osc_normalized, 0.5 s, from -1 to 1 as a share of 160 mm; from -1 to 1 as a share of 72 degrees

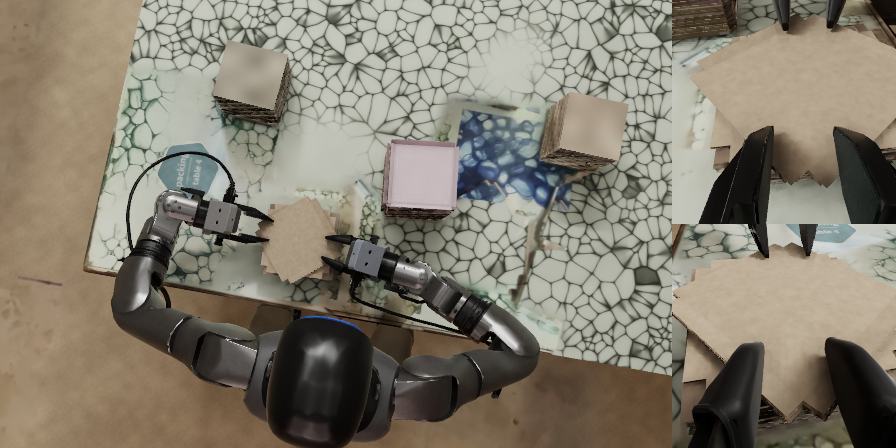R 185 30 59, 13 94 -31, 99 -13 3, 31. L 199 145 55, -4 -94 -34, -100 6 -5, 30. Camera 122 10 1201, 9 1 -100, 17 -99 0

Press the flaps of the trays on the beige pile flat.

[-0.002, 0.001, -0.031, 0.000, 0.003, -0.001, 0.26, 0.000, 0.000, 0.000, 0.000, 0.000, -0.001, 0.26]
